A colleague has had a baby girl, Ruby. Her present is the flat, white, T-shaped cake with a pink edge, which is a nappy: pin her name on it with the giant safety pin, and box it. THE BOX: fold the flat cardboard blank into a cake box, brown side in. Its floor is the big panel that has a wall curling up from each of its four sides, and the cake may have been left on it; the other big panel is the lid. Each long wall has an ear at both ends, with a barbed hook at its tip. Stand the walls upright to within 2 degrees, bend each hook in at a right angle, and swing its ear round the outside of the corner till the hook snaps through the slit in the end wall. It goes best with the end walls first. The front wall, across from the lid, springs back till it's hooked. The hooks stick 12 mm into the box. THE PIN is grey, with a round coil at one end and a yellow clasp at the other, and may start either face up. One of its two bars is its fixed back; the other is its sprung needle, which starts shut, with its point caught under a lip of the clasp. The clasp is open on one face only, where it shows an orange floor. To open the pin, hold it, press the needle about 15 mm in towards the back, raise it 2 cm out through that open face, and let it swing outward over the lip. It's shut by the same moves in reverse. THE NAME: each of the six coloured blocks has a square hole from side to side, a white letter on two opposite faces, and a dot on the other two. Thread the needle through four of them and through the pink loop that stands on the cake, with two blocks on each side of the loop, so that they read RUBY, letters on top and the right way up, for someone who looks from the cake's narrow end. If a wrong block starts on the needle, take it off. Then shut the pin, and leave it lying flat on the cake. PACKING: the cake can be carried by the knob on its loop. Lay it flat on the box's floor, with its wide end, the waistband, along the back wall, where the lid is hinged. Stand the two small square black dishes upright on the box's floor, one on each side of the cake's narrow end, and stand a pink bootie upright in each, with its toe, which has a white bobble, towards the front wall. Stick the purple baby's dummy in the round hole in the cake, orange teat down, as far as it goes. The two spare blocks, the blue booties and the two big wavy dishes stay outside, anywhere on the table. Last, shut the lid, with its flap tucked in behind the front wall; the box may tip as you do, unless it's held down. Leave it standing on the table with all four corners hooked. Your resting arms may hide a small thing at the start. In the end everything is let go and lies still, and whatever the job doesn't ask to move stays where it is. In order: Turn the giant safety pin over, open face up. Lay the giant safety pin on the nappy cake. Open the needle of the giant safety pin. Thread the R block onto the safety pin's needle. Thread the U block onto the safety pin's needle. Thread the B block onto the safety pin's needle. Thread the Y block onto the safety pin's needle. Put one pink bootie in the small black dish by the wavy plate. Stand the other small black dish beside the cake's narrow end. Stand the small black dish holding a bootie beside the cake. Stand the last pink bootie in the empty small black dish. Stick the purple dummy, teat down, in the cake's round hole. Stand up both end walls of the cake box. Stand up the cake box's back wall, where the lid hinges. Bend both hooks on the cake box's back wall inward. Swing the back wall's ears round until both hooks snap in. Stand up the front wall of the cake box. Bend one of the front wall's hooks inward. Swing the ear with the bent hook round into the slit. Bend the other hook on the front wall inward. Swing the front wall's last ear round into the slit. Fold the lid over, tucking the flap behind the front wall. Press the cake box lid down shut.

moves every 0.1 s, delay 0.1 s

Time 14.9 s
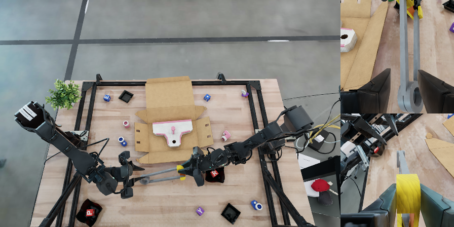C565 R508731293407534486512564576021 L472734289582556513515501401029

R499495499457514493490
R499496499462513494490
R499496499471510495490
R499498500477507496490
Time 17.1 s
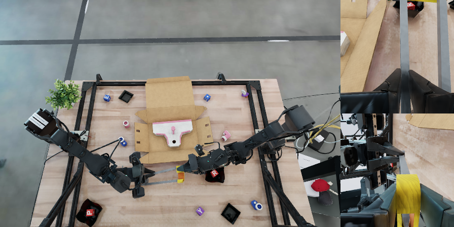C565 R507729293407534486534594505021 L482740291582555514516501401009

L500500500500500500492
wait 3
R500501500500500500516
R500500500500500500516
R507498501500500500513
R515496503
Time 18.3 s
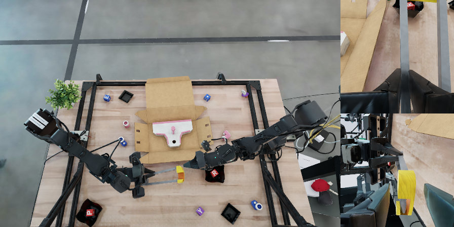C565 R515725297409538486536592516035 L482740291582556513516500401009

R495487554536484490495 L500495530496500504492
R492487555535481489500 L500494540495501506492
R490487556534477489500 L500491553494501508492
R490488554533474488500 L500490561493501509492
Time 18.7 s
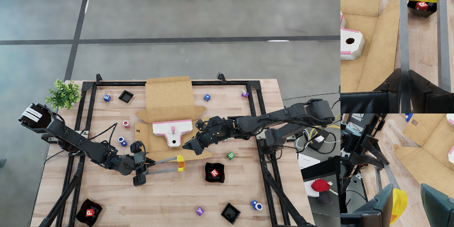C565 R513720318419557487538568563029 L482738304578561510516495401009

R490488555529472489500 L499489565492501509492
R490489553526469490500 L499489564492501509492
R490492546520472494500 L500488562492501509492
R489495537514474496500 L500488562492501509492
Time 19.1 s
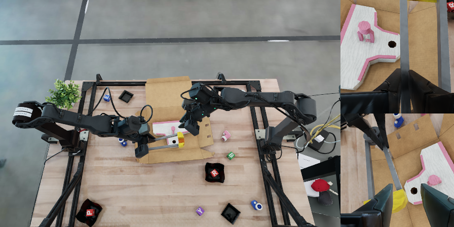C565 R509715340435574482512534593029 L482733329570571501517485403009

R490501521508483498500 L500489553493501507492
R492506509504491499500 L499491544494501506492
R495506501502497499500 L500495529496501504492
R498502501 L500496520497500503492
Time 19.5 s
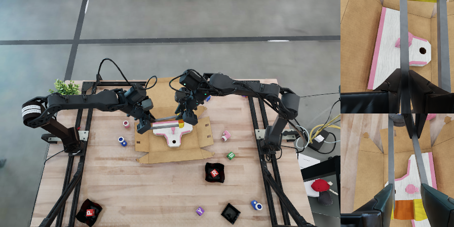C565 R505716347441577476493525597029 L482729349563577494518478404009

L500499508
L500499503
hold
hold
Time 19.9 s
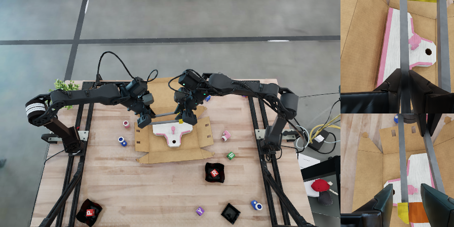C565 R505716347442578476492524597029 L482728352562578492518476405009

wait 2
R494507498
R488514496499499500500
R486518494
R487516495
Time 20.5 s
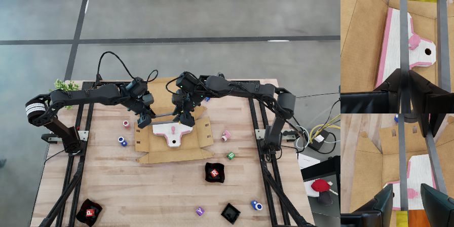C565 R502719346442578475491524597029 L482728352562578492518476405009

R489513495
R491512496
R495507497500500500479
R498503499500500500479
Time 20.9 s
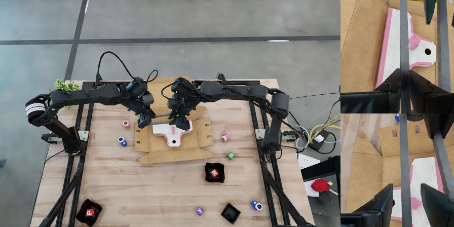C565 R498725344442578475491525597024 L482728352562578492518476405009

R499501500500500499488
hold
hold
hold
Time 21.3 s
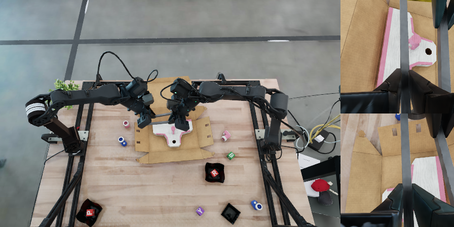C565 R498725344443578475491525596009 L482729352562578492518476405009

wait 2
L501499499500503499492
R500500501500500501500 L501499499500505499492
L502499497501507499492
L502498497501507498492
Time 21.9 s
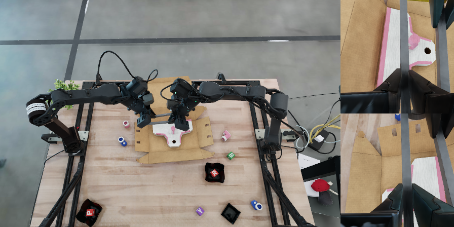C565 R498725344442578475491525596009 L482729352562578490514476404009

R500498501501499497500 L501499498500504498492
R500495502501498494500
R500493502501498492500
R500492502501498492500
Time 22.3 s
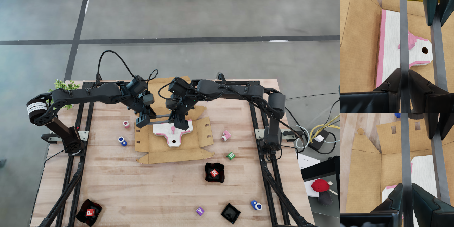C565 R498724345447581474491525596009 L482728352563577487509476403009

R499493501501498493500 L500501499500499501492
R500495502501498494500 L499501500
R500498501 L499501502500494502492
L498501504500490502492
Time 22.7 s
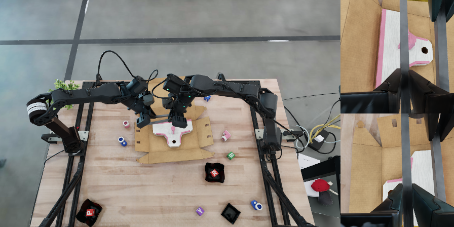C565 R498722345456586474491525596009 L482728352562577488511476403009

L496502505499487503492
L496502506499486504492
R499500500500501502500 L496502506499485504492
R500502500 L496502506499485504492
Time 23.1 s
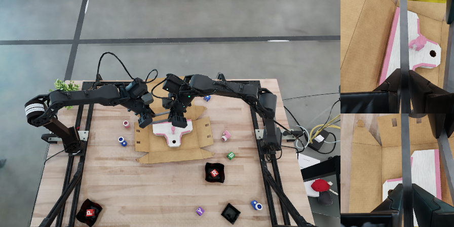C565 R498722345456586474490524597009 L481729354560580498528477407009

R500504499499501506500 L495502506500485504492
R500506498499502509500 L495501505500485503492
R500508498499503510500 L495501505499486503492
R500507498499503510500 L495502504499487503492
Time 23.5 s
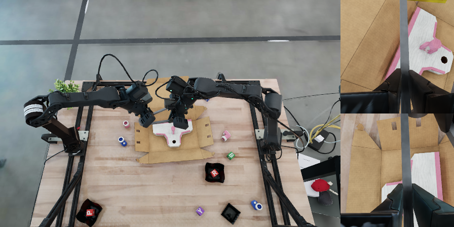C565 R498724345449582474490524597009 L479730356555583510548478415009

R500504499499501506521 L497500502500493502492
R500501500500500503521
R500500500500500501514
hold
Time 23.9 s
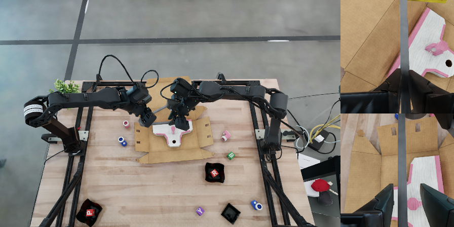C565 R498726345443578475491525596028 L478730357552584514555479419009

hold
hold
hold
hold
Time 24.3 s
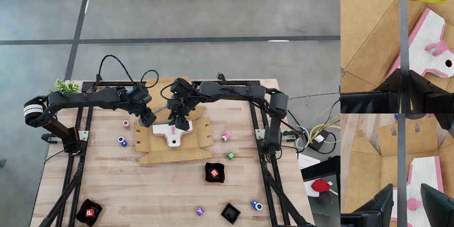C565 R498726345443578475491524597029 L478730357552584514555479419009

hold
R502494501
R503488501
R509480500501499500500
R514476498502497499500
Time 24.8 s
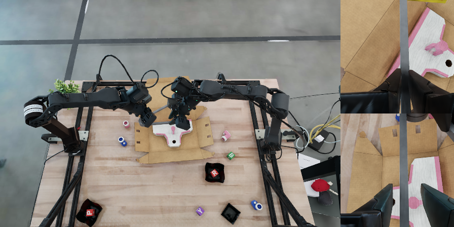C565 R499723345443578475491525596029 L478730357552584514555479419009

R527481483504494497508
R536489469506491495508
R542498459508489494505
R543501457508488494500
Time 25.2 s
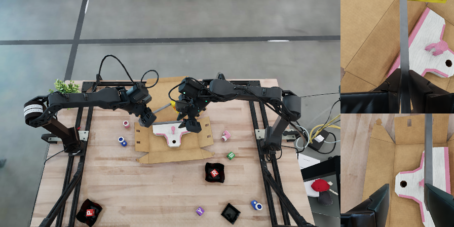C565 R510716336449582474482519597036 L478730357552584514555479419009

R544504456508488493500
R544505456508488493500
R543515458508488493500
R541523459508488494500
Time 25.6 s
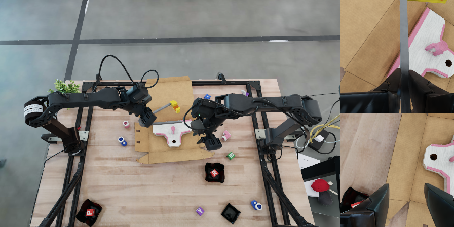C565 R528717319461589476467510594036 L478730357552584514555479419009

R537534463507488494500
R533540467507489494500
R528544471508489494500
R526545473508489494500
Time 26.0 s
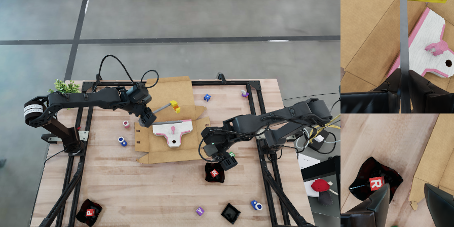C565 R543730304473594480452504587036 L478730357552584514555479419009

R521538479506491496500
R517531483505493496500
R511520489503495497500
R507513493502497498500
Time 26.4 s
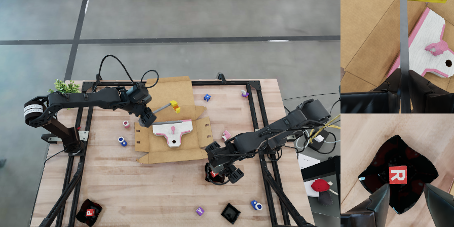C565 R551744296480597485442501581036 L478730357552584514555479419009

R503506498
R501502499
hold
hold
